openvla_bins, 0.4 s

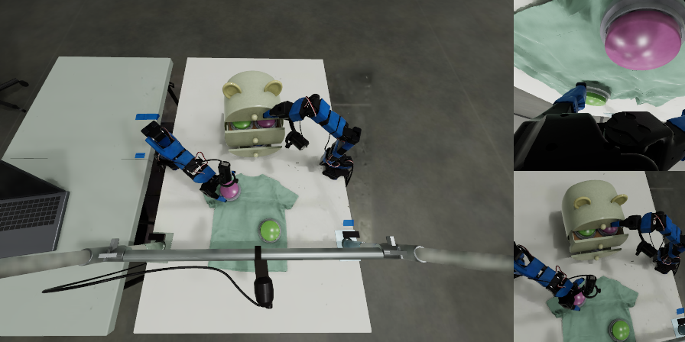R 45 -185 560, -72 -4 69, -69 6 -72, 0. L -109 85 587, 51 66 55, 47 -75 47, 92. Camera 671, 1 -33 -94

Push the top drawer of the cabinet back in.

132 139 116 130 122 129 0 123 105 117 120 114 113 172
